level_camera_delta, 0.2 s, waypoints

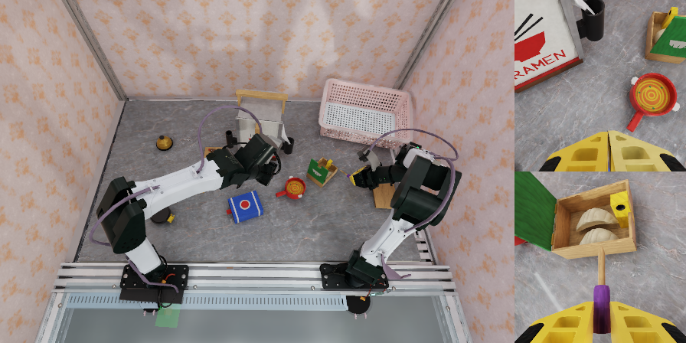R 342 869 486, -67 69 29, 65 35 67, 10. L 34 752 458, 38 76 53, 84 -3 -55, 0. Camera 939, 1 86 50, 100 -1 0

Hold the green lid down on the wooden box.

R502500514503501502492 L552499515510506494500
